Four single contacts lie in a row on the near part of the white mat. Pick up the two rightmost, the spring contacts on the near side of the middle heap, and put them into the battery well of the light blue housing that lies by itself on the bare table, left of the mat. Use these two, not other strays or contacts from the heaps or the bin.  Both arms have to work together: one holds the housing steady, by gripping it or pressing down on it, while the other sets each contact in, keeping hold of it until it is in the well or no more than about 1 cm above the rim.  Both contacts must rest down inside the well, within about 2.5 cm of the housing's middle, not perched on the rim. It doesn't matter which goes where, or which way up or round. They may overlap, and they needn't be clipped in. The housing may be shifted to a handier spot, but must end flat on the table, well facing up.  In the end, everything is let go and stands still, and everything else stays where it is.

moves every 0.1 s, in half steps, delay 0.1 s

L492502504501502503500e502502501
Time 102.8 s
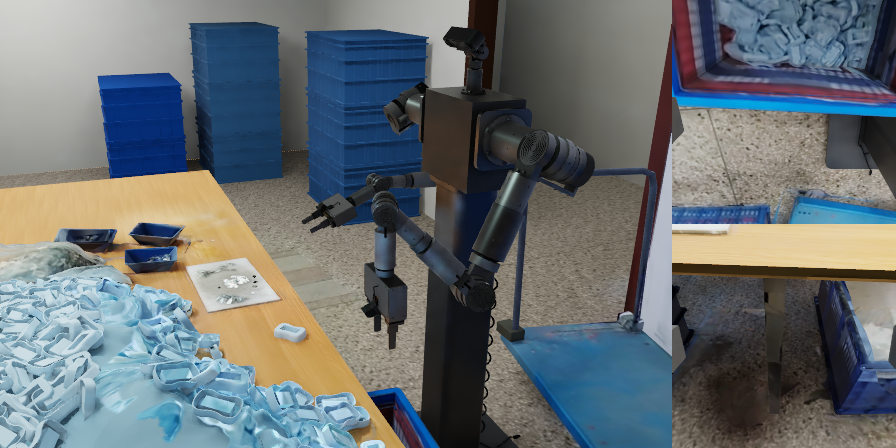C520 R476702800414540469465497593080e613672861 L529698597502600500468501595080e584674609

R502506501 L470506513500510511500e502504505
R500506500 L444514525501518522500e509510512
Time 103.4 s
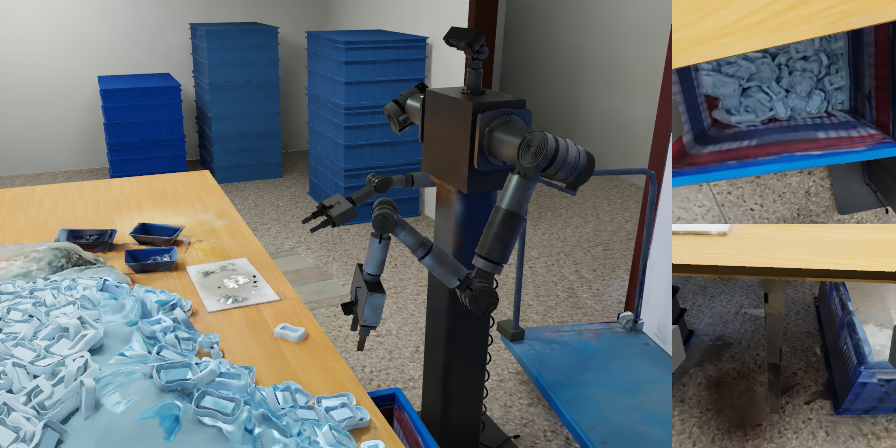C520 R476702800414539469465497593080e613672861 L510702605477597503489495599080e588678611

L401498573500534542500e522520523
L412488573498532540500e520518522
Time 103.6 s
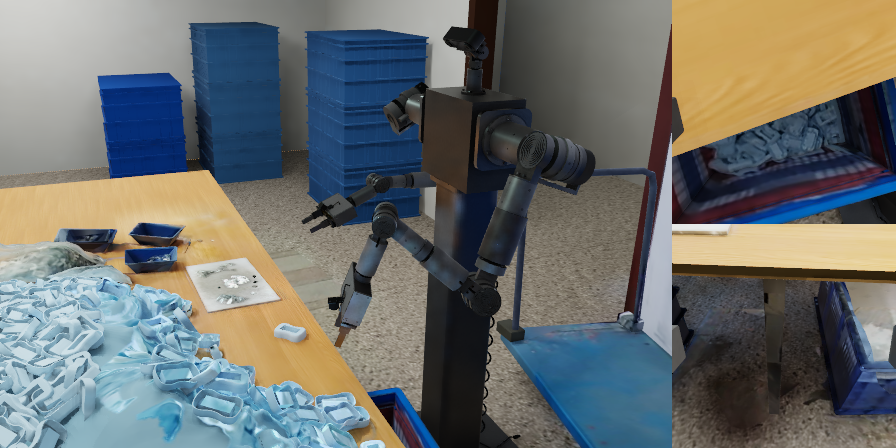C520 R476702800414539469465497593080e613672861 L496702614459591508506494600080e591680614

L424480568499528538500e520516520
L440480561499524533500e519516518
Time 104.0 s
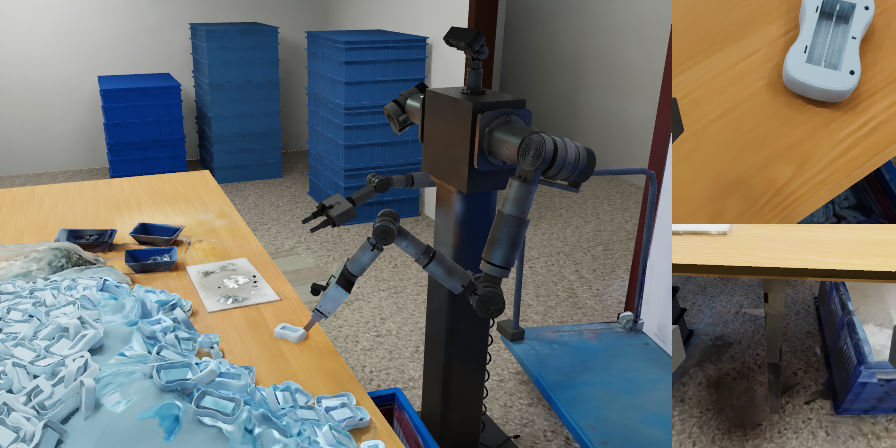C520 R476702800414540469465497593080e613672861 L483699624442580515523499597080e594683617

L491492514500504506500e502504505
L498494506
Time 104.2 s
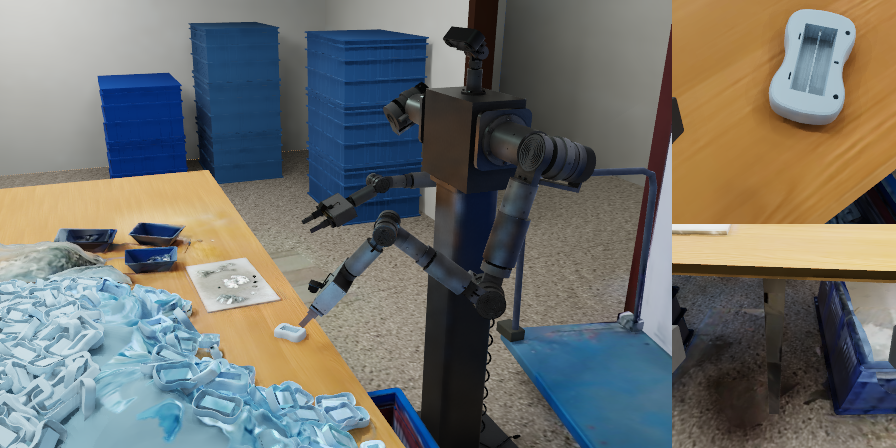C520 R476702800414540469465497593080e613672861 L482699626439578516525500597080e594683618

L499494504
L497494503
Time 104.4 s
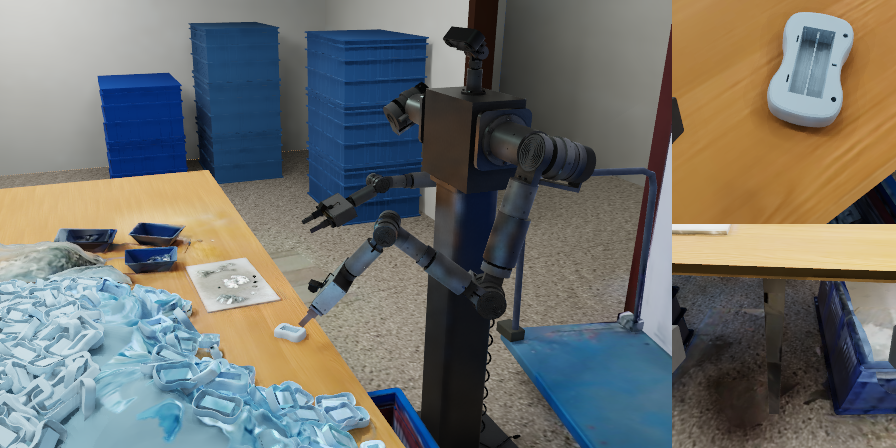C520 R476702800414540469465497594080e613672861 L482699627439577516525500597080e595683618

L497494503
L499494504
L499494502
L497494503
L497494503
L499494504
L499494502
L497494501
L497494503
L499494504
L497500508501504503500e504502501
L489512517504512508500e515506499
L484526528507522515500e529512498
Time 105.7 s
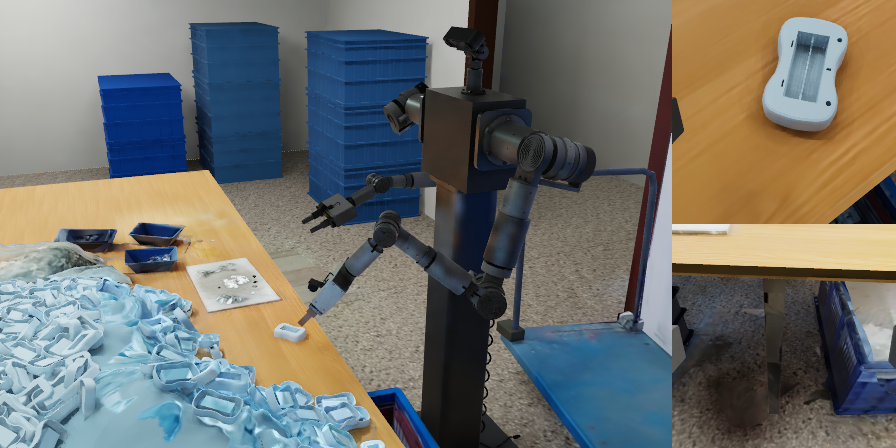C520 R476702800414540469465497594080e613672861 L481699628437576519528500596080e596684618

L484536528512526521500e542514496
L486536521514522526500e549516494
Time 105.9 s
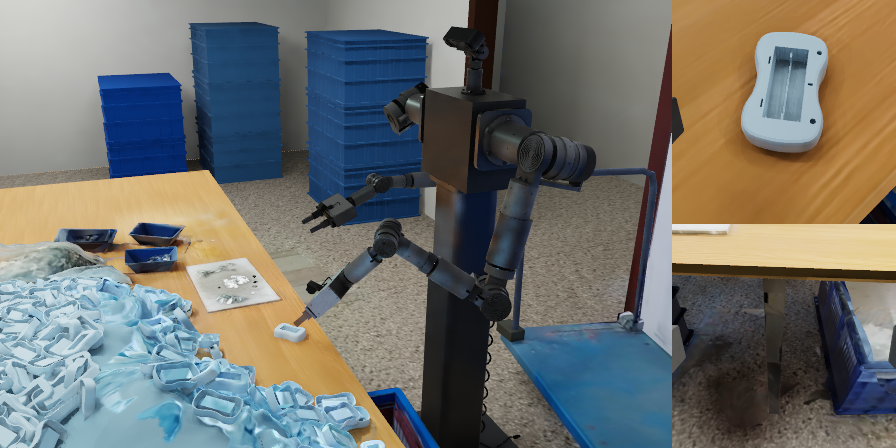C520 R476702800414540469465497594080e613672861 L479701632434570527537499593080e599685617

L487532506513514528500e551514493
L492528493512508526500e547512494
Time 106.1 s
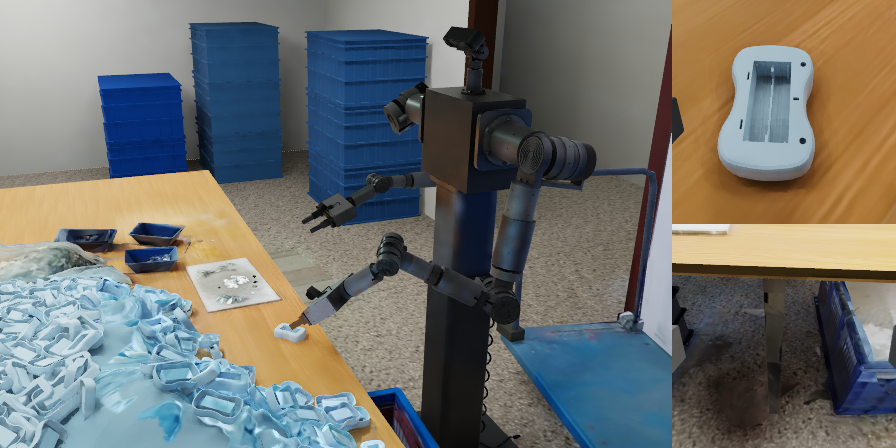C520 R476702800414540469465497594080e613672861 L477705633430561536544499590080e604686616

L495522485508502520500e537508496
L497512486504498512500e522506497
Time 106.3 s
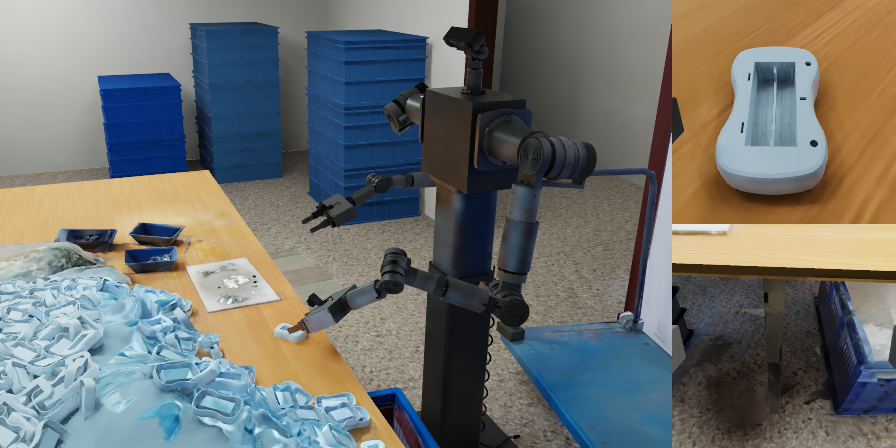C520 R476702800414540469465497594080e613672861 L476707632425553540547499588080e608688616

L499502496e509502499
hold
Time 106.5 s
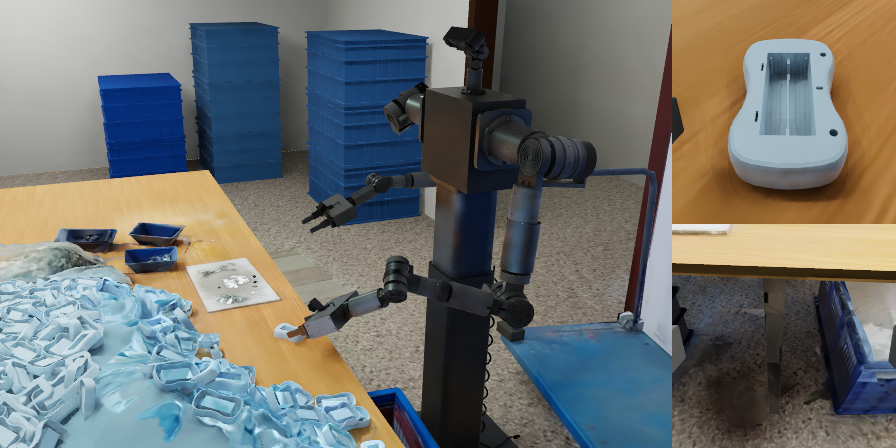C520 R476702800414540469465497594080e613672861 L476709631423550540546500589080e611688615

L497494503
L497494503
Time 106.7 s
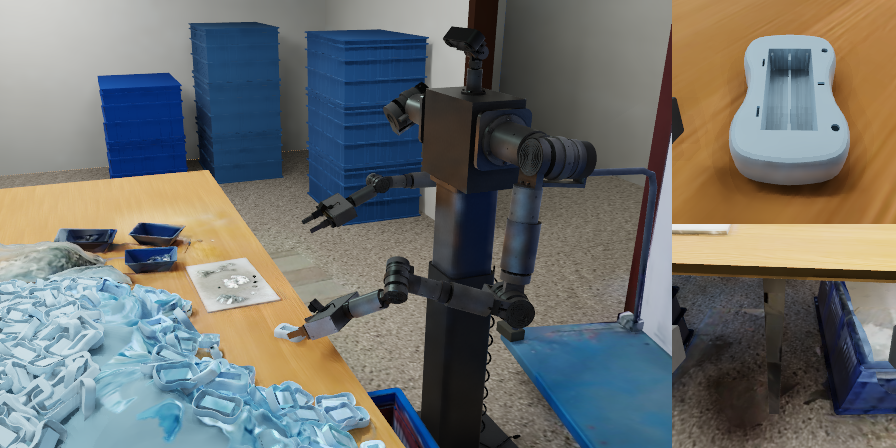C520 R476702800414540469465497594080e613673861 L476709631423551540546500589080e611688615

L497494503
L499494502
L499494502
L497494503
L497494503
L497492503
L497494503
L497494503
L499496502
L499496502
L499496502
L499496502
L499496502
L497496501
L497496501
hold
R493506495501500496494 L496506505500502500492
R487512489505500493494 L495512509500500500492
R483510483505500493493 L494516506500500500489
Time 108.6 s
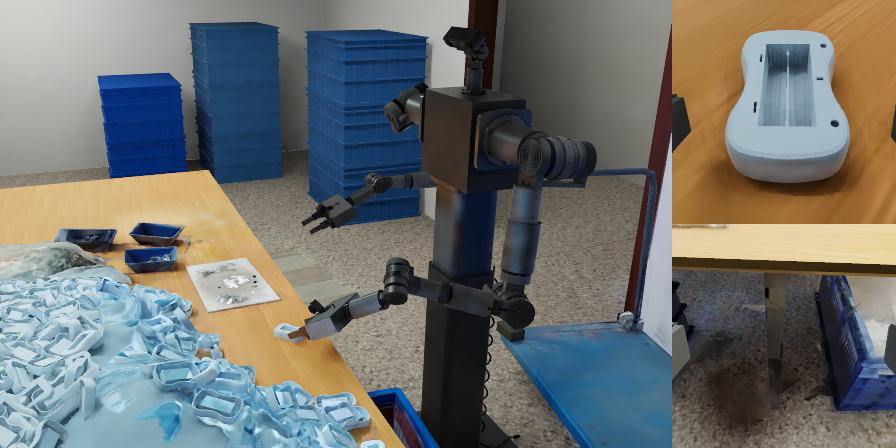C520 R476703799415542469464497593076e612674860 L476710631424551540546500589073e611688615

R481508482503500492494 L494516511500500500492
R481506482503500492492 L496508505500500500470
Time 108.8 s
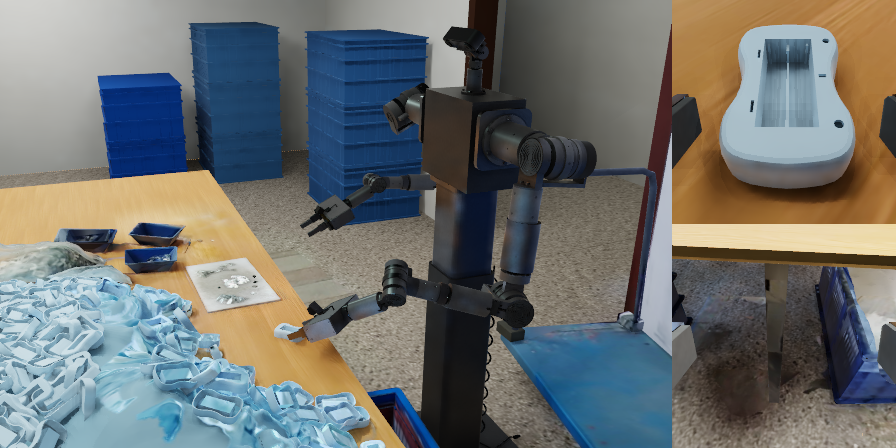C520 R474705797416546470464496593070e610677857 L475712632423551540546500589065e611688616

R480506484505500493494 L499500504500500500472
R481506482503500492493 L500500500500500500486
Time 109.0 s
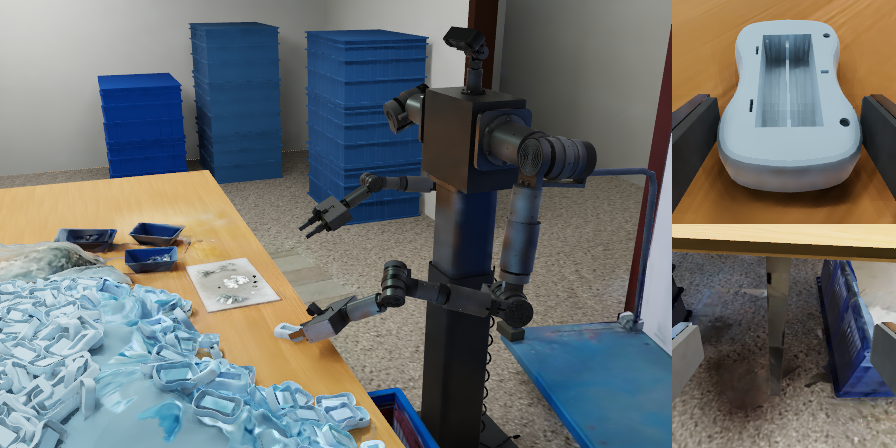C520 R472707796418549471464496593065e607679854 L474712632423550540546500589051e610688616

R480506480503500491494 L499500502500500500486
R480506480505500491492e464528451 L499498504499502502486
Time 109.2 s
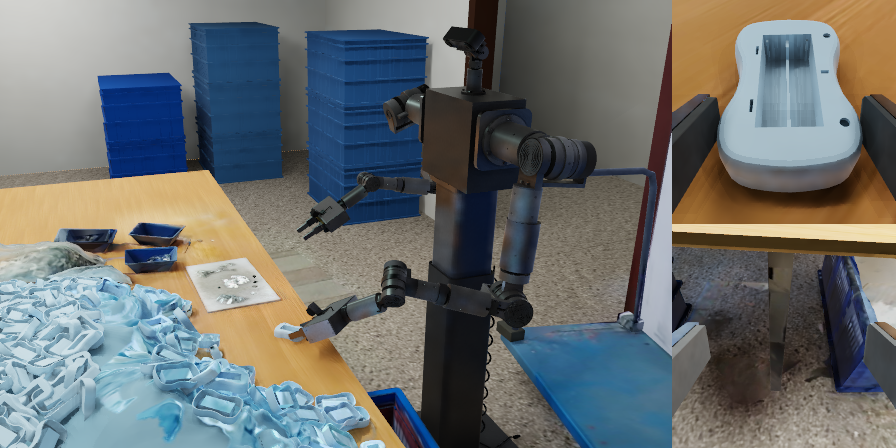C520 R471708794420552472464496593059e603682851 L474712632423550540546500589051e610688616

R478502479503500491494e463528449 L499496508499506502490
R480502478502500488492 L499498515500508500490
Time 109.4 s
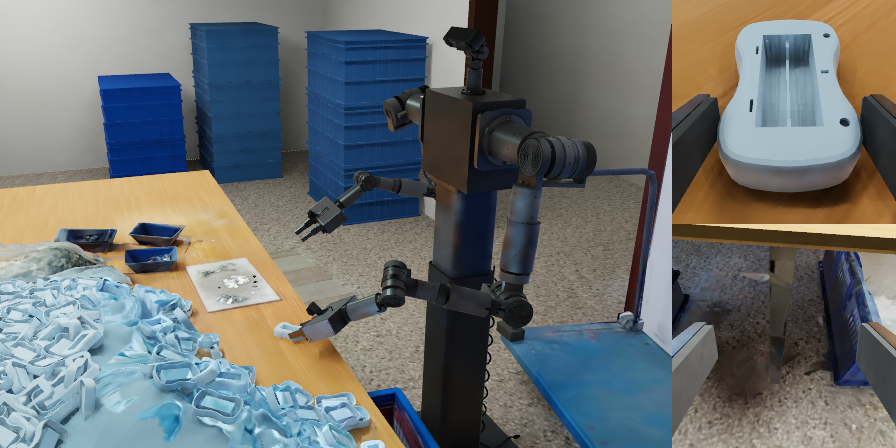C520 R469709792422556473464495593054e600685846 L474712633424550541547500588051e610688616

R480498478504500489494 L498498518500510500490
R481494476504500489493 L497496520500510500490
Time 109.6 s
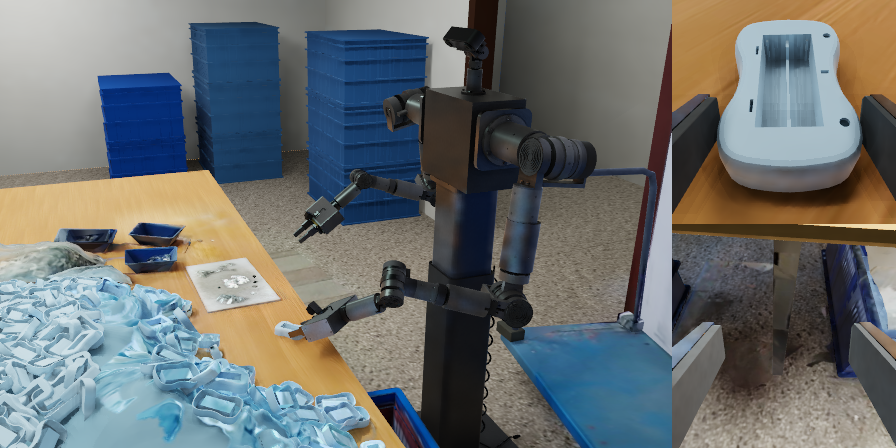C520 R468710791425561474463495593048e595687842 L474712635425550543550500587051e610688615

R482492474505500487494 L498496518500510500490
R482488474505500487492 L497496520500512500490
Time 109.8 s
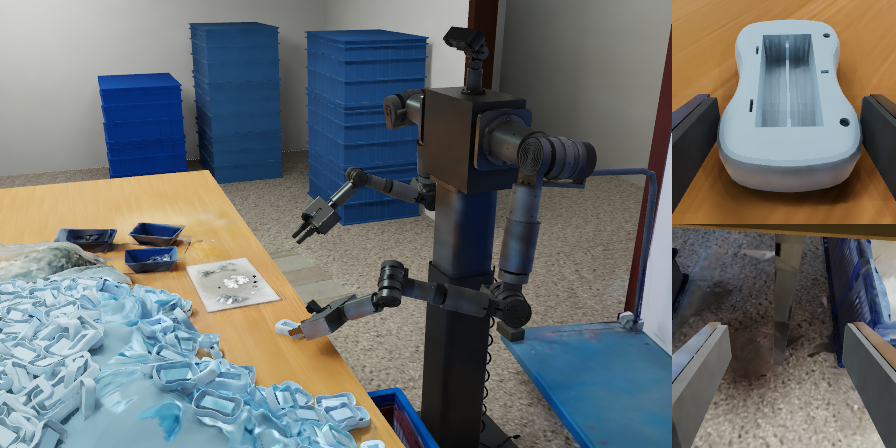C520 R466711789428565475463495593043e590690837 L474712637427550546553500585051e608687614

R484484473503500486494 L496498518500512500490
R488482474503500486492 L496496518500510500490
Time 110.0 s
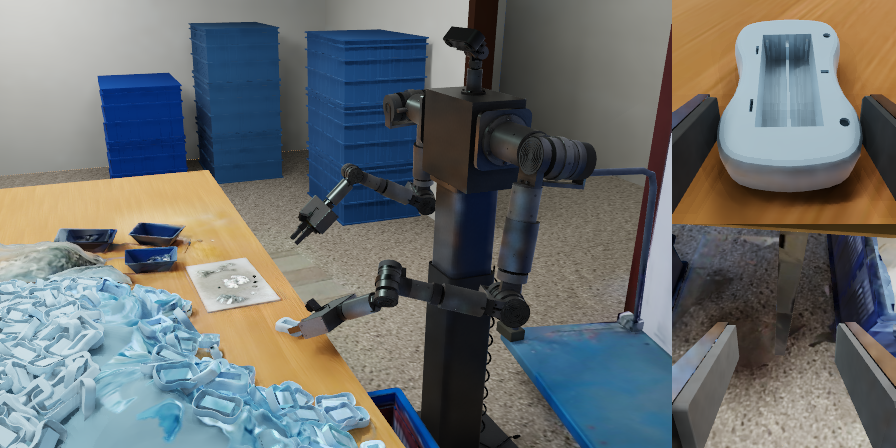C520 R465710787433570477463495593037e583692832 L474712639429550549557499582051e607686612

R490480475502500488494 L498498516500510500490
R492484482503500492500 L498498512500506500490
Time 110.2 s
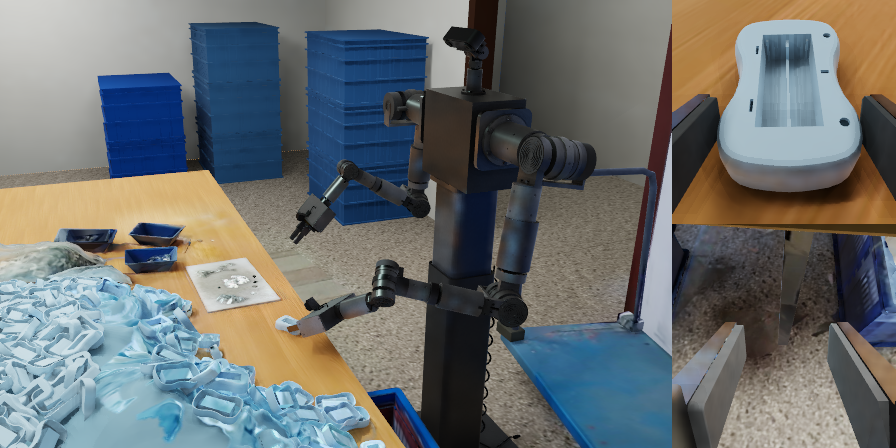C520 R465709785437574478463496593031e577693828 L474712641431550552560499580051e605685611

R495484485502500494494 L497498509500506500490
R501486485501500492494 L498498512499508502490
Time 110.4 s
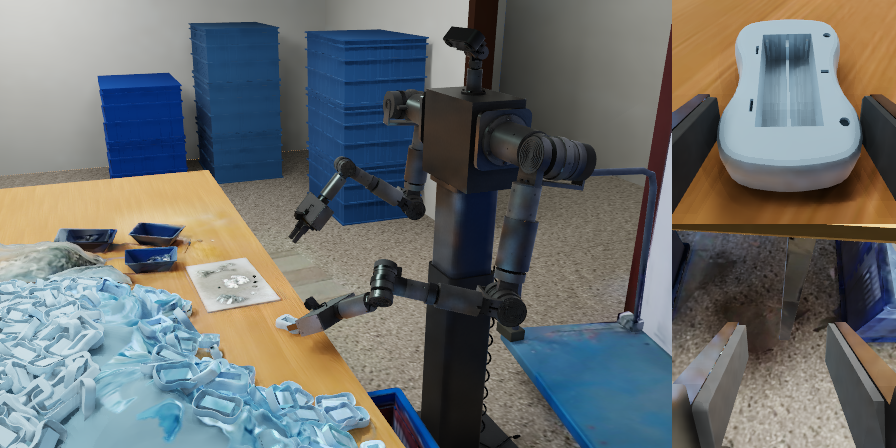C520 R464708783439576479463496593028e572693825 L474712642432550554562499579051e604685611

R499486485501498492500 L498498512499506502490
R497488490 L498498506
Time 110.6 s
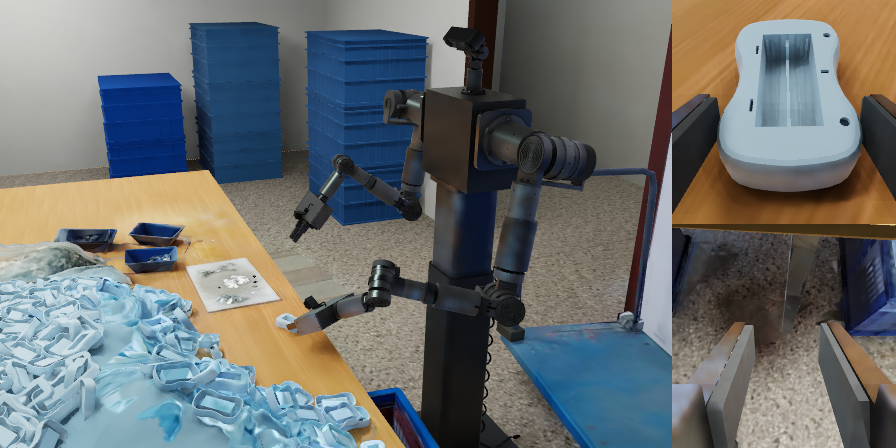C520 R465707782442579479463497593025e569693823 L474712643433550555564500577051e604684610

R498488493501500498495 L499500508500504500490
R503492492500500494495 L498500512500506500490
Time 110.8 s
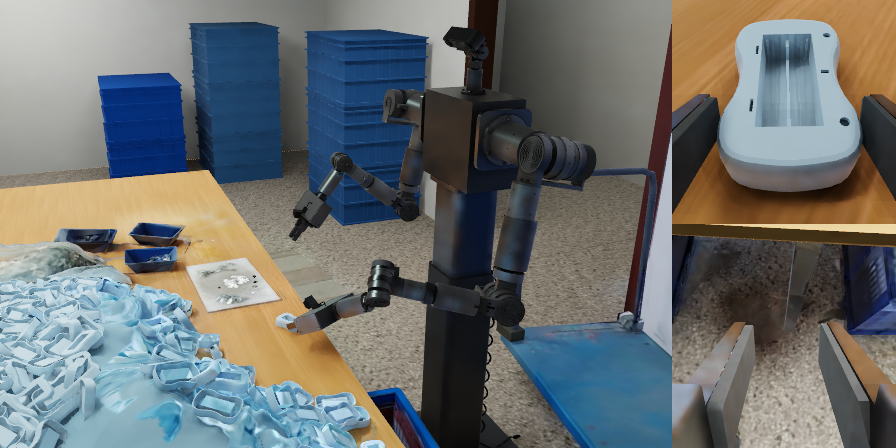C520 R464706781443579479462497593023e566693821 L474712644434550556565500576051e603684610

R502490490500500494500 L497498514500506500490
R499488491 L498498512500506500490
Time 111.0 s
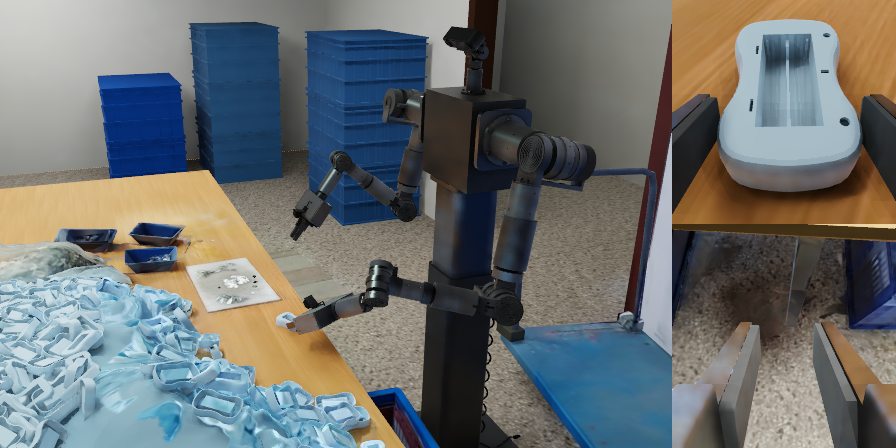C520 R465705780445581479462498593020e564693820 L474712645435550558566499575051e602684609

R501488492501500496500 L498500510
R503492492 L499500508500504500490
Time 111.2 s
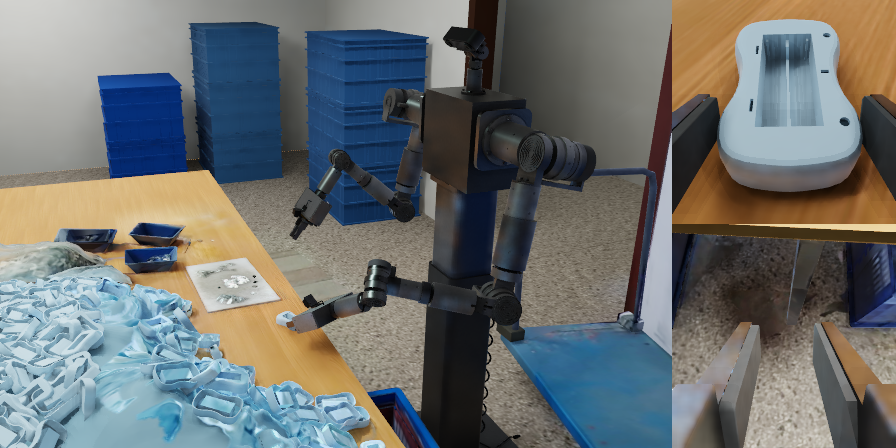C520 R465704780446582480462498593020e562693818 L474712647436550559568499574051e601683609

R498490493499500497500 L498500510500506500490
R502494494e480498501 L497500508
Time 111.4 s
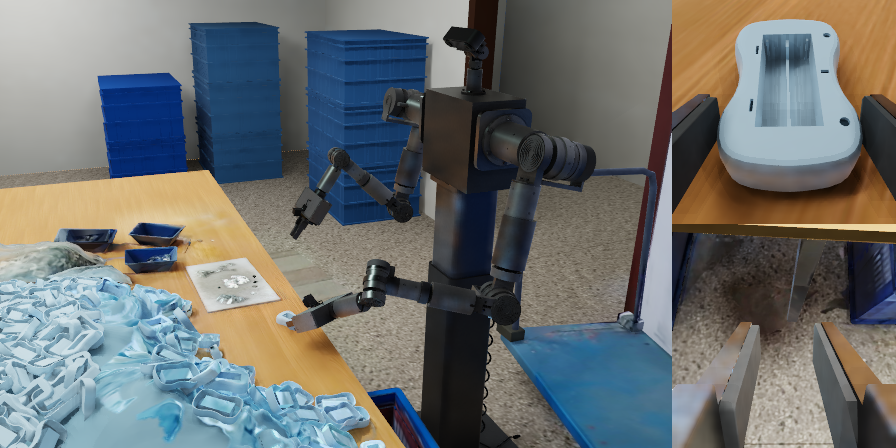C520 R465703779447583480462498592020e560693817 L473712647437550560569500573051e601683609

R501494496501500498500e482498504 L497500508500504500490
R500496500 L501498504
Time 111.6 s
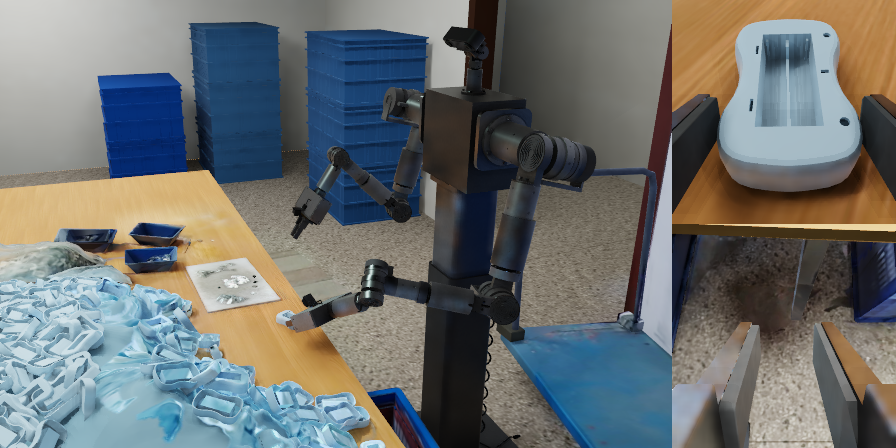C520 R466703778448583480462499593020e559693817 L473712648438550561570500572051e600682609

R499494497 L501500504
R501496496501500498500 L498500506500502500490
